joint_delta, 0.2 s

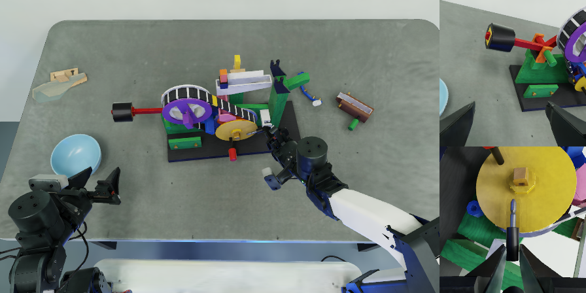R joints 28 87 35 32 -3 -108, 384 -98 125, 79 48 -37, 17 41 89, 12. L joints 8 26 31 -31 22 -8, 239 272 201, 87 -24 -43, -12 -95 29, 69. Camera -2 7 851, 43 2 -90, 2 -100 -1

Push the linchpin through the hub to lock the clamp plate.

R509503503514502503488 L500500500500500500501
